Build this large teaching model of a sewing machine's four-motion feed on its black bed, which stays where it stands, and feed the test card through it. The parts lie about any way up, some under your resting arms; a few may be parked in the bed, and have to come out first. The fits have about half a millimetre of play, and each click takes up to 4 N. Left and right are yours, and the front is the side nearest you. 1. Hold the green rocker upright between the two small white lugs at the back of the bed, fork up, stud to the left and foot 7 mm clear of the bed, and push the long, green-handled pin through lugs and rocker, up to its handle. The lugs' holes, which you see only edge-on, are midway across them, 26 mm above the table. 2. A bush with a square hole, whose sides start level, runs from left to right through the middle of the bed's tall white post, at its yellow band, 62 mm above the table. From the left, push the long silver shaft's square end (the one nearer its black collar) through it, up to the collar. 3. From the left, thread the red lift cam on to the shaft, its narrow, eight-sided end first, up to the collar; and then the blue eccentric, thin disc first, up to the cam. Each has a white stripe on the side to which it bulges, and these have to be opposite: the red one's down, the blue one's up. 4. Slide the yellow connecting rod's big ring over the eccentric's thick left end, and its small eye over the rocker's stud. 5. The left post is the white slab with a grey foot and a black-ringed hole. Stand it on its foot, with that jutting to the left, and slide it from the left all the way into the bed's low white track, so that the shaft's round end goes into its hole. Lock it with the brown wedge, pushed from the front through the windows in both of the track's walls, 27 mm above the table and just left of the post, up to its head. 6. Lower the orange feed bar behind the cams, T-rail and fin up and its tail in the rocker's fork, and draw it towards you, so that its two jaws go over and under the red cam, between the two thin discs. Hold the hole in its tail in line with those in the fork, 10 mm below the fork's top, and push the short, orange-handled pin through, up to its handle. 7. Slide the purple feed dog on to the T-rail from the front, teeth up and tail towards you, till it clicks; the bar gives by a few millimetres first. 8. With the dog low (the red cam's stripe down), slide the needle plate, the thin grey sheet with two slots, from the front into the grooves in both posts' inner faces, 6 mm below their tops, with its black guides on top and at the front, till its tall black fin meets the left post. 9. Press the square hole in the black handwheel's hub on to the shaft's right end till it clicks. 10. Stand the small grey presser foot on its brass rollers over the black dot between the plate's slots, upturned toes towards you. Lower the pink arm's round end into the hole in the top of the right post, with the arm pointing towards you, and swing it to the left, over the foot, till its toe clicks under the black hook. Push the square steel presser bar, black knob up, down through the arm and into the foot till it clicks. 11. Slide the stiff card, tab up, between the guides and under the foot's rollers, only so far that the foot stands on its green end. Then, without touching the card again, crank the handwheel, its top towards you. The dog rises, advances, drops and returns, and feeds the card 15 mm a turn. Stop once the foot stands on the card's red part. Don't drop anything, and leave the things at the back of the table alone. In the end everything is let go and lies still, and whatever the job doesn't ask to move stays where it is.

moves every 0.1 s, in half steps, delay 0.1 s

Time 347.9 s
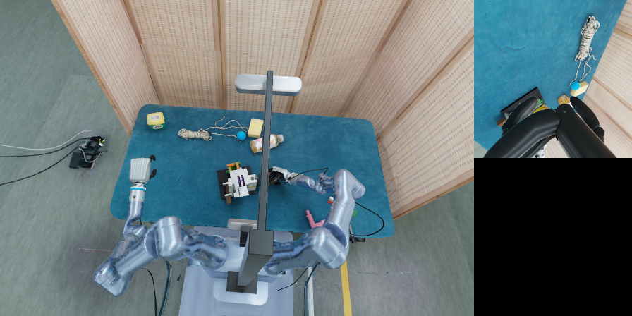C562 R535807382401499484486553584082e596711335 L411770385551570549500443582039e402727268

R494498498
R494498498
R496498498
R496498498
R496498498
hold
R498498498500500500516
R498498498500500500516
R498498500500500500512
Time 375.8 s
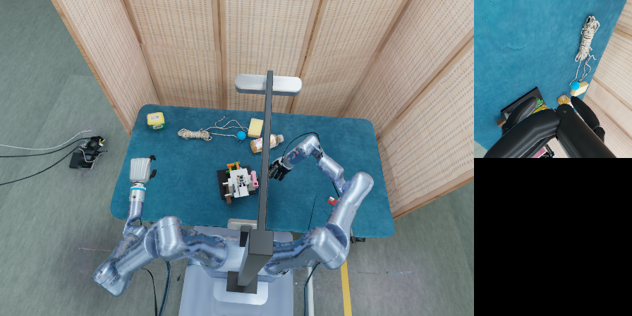C562 R533779372410533473508575566087e601712330 L411770385551570549500443582040e402727268

R512508495558470492500
R511506491558470492500
R511504491558470494500
R509502489556470494500
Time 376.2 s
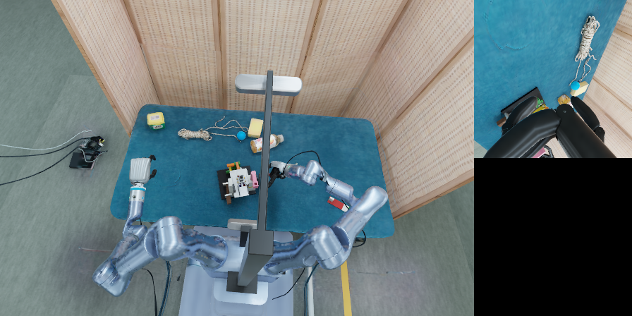C562 R535780371417548471495546589087e611716319 L411770385551570549500443582040e402727268

R507502483556470494500
R507500481558472494500
R506498477558472496500
R506494473556472496500
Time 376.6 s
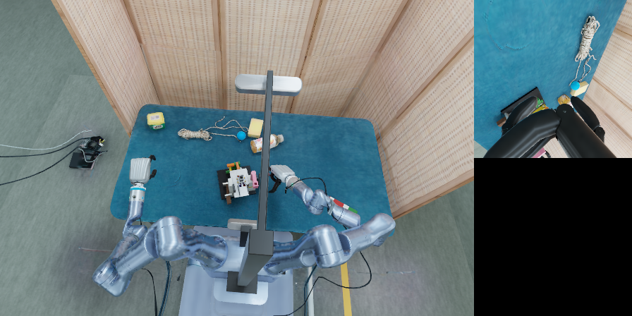C562 R537780368426563477476507597087e616727296 L411770385551570549500443582040e402727268

R505494465554474494500
R501498464548480494500
R499502462542482497500
R492516469530486498500
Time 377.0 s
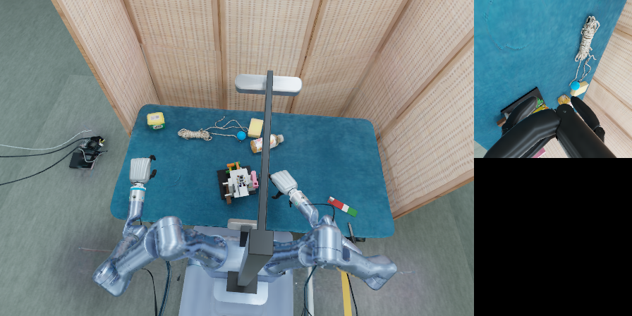C562 R538779361432573490459474587087e610736267 L411770385551570549500443582040e402727268

R488530477518492499500
R485526487508496501500
R488520495
R492510499
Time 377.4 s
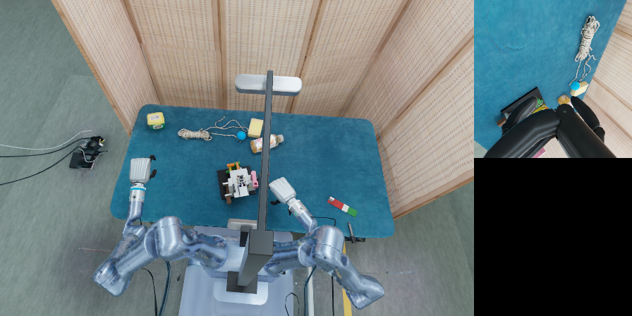C562 R536784357434575495454464581087e599741255 L411770385551570549500443582040e402727268

R498504498
hold
hold
hold
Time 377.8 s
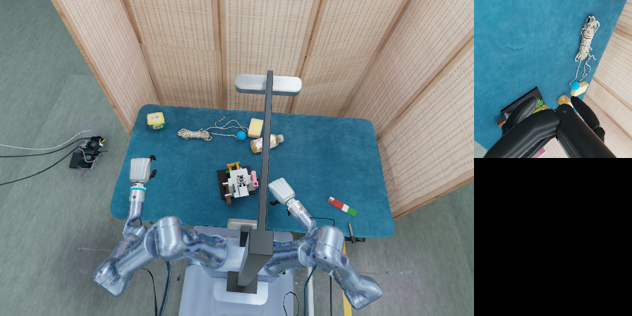C562 R536785357433574495454464581087e598742254 L411770385551570549500443582041e402727268

R494502496
R490500495
R490498495
R488498495
R486500495
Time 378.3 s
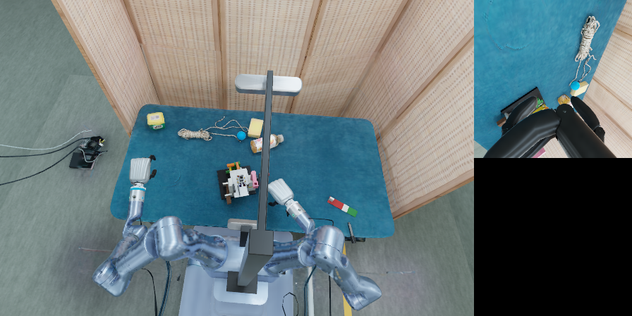C562 R534785356433574495454464581087e597742254 L411770385551570549500443582041e402727268

R486500495
R490498497
R488498497
R486498497
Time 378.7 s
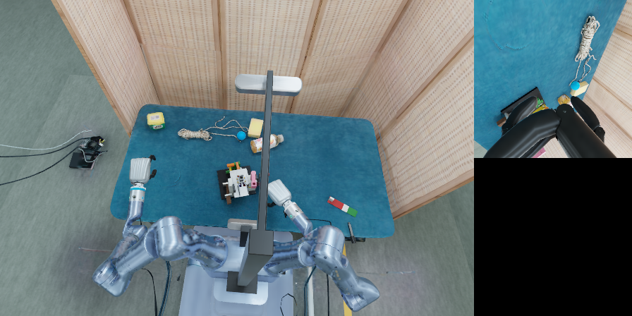C562 R531786355433574495454464581087e596743253 L411770385551570549500443582041e402727268

R488498497
R488498499
R486500499
R486500499
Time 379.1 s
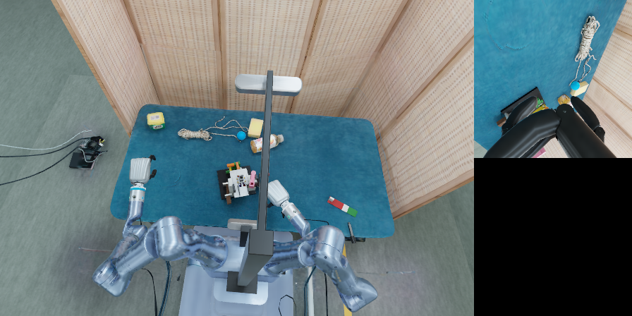C562 R529786355433574495454464581087e595743253 L411770385551570549500443582041e402727268

R486498499
R486498501
R486498501
R486498501
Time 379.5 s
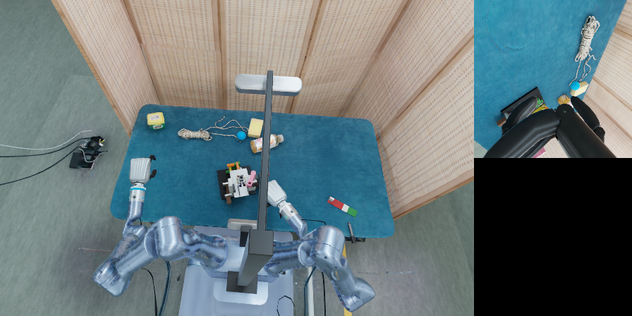C562 R526786355433574495454464581087e593745253 L411770385551570549500443582041e402727268

R484498501
R486498503
R486498503
R484498505
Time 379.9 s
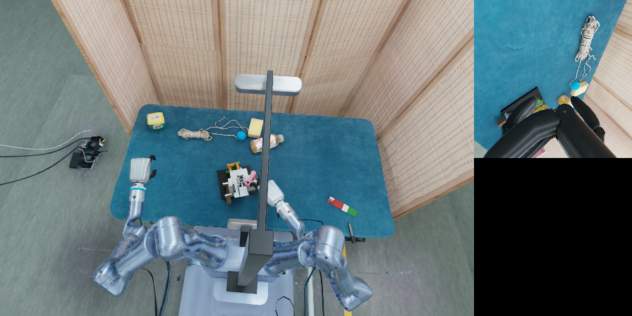C562 R524786355433574495454464581087e592746254 L411770385551570549500443582041e402727268

R486498503
R486498505
R484498505
R486498505
